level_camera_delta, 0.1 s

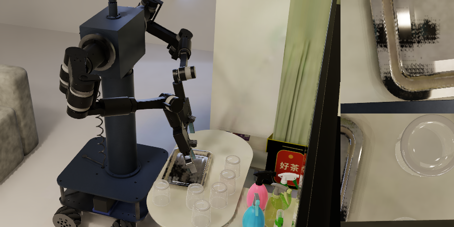R 102 1228 1626, 35 94 0, 0 0 -100, 84. L 97 1312 1966, 21 97 -8, -35 0 -94, 84. Base. Camera 1408, 0 51 86, 100 0 0

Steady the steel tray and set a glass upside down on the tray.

R501532468500500501500 L496512511499488496500 B500500500
